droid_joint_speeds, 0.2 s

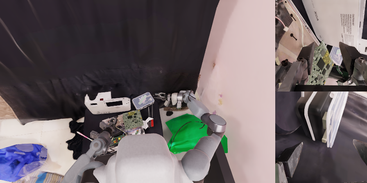R joints -6 47 -56 48 -69 42 49, 599 -147 55, 29 91 -30, -13 34 93, 81. L joints 92 -40 -21 -137 -125 -18 -33, 396 161 120, 78 -30 -55, 51 -20 84, 40. Camera -2 15 1212, 49 -2 -87, -6 -100 -1

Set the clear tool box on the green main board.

[0.16, 0.53, -0.26, -0.82, -0.58, 0.15, 0.79, 0.19, 0.00, 0.00, 0.00, 0.00, 0.00, 0.00, 0.00, 0.61]
